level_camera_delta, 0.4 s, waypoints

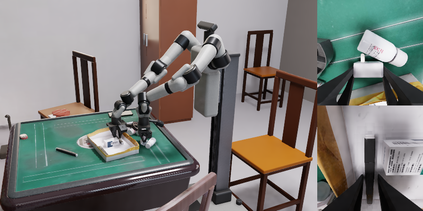R -238 821 1712, 1 100 1, -87 1 -49, 26. L -81 804 1661, 0 100 0, 10 0 -100, 49. Camera 840, 0 34 94, 100 0 0

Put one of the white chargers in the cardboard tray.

R501493498500500500502 L501477498500498500490
